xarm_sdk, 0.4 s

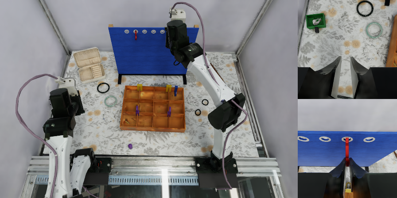R 512 -84 357, 94 1 -33, 2 -100 1, 6. L 227 344 228, 80 14 -58, 16 -99 -2, 18. Camera -176 25 981, 50 0 -87, 0 -100 0
right.set_servo_cartesian([512.2, -83.8, 356.5, 177.6, -70.9, 3.2])
right.set_gripper_position(53)
left.set_servo_cartesian([226.8, 344.4, 228.2, -178.2, -54.3, 7.8])
left.set_gripper_position(169)

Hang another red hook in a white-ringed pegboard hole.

right.set_servo_cartesian([522.4, -83.9, 358.5, 177.9, -71.0, 3.1])
right.set_gripper_position(0)
left.set_servo_cartesian([226.9, 344.2, 228.3, -178.2, -54.3, 7.8])
left.set_gripper_position(174)
